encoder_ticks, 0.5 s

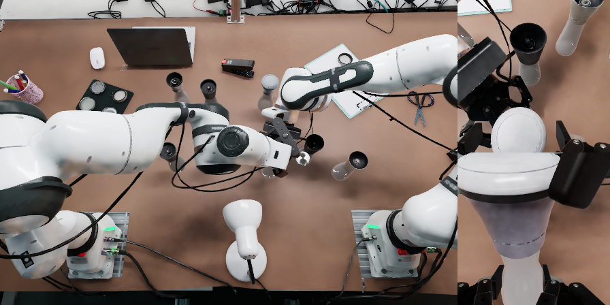R joints -10 49 51 -119 10 117 -130, 227 -118 67, -81 24 -54, 28 96 0, 51. L joints -58 18 -11 -122 19 166 -21, 229 -124 185, 19 -42 -89, -91 -42 1, 89. Camera -44 18 1044, 32 2 -95, -1 -100 -2
1929,2601,2627,698,2165,3382,564,51,1386,2252,1922,664,2261,3937,1815,89

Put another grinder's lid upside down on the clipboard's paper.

1929,2601,2627,698,2165,3383,564,10,1384,2243,1925,656,2272,3939,1806,48
